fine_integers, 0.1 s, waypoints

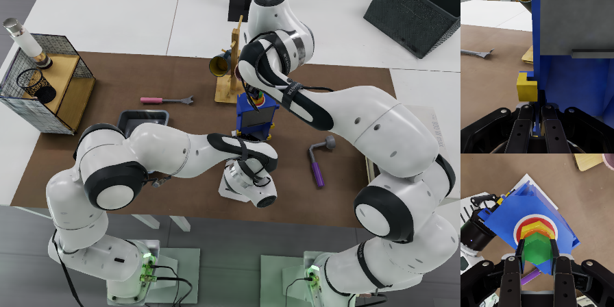R 522 -55 309, 2 -2 -100, 89 -45 2, 31. L 484 -3 90, 90 28 -34, 30 -95 -1, 7. Camera -40 12 1045, 41 1 -91, 6 -100 1
52225,-5498,30934,26540,16318,28,3071,48394,-311,9039,-24110,-3646,-16839,653

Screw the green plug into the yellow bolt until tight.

51964,-5540,30614,29984,8669,-39,3,48381,-278,9044,-24148,-3704,-16895,10
